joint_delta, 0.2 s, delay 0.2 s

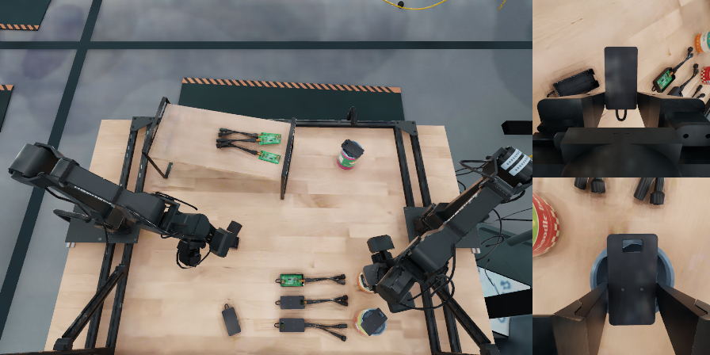R joints 45 79 43 -47 5 31, -152 -281 70, -3 16 -99, 98 22 1, 34. L joints -15 73 37 -15 -11 104, -62 136 114, 0 -64 -77, -45 -69 57, 35. Camera -301 31 1027, 42 0 -91, 1 -100 1

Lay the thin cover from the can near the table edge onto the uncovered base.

R500500500500500500466 L476440410708466157465
